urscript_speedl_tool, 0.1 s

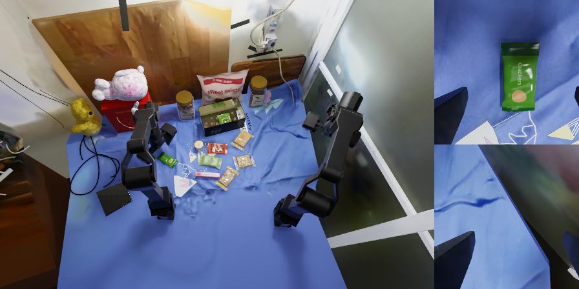R 416 757 462, 22 89 39, 87 0 -49, 69. L -238 885 444, -1 100 -3, 53 3 85, 86. Camera 963, 0 88 48, 100 0 0

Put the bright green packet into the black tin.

speedl(in_tool([0.000, 0.000, 0.000, 0.00, 0.00, 0.00]), a=5) # right
rq_move(51) # right
speedl(in_tool([0.000, 0.000, 0.000, 0.00, 0.00, 0.00]), a=5) # left
rq_move(0) # left
